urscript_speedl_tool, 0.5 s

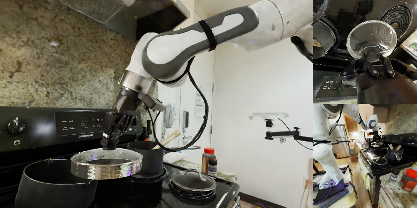R -136 110 486, -36 93 3, -26 -7 -96, 52. Camera 295, 0 -2 100, 100 -5 0

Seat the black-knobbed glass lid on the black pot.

speedl(in_tool([-0.106, 0.009, 0.049, -0.03, 0.00, 0.00]), a=5)
rq_move(222)
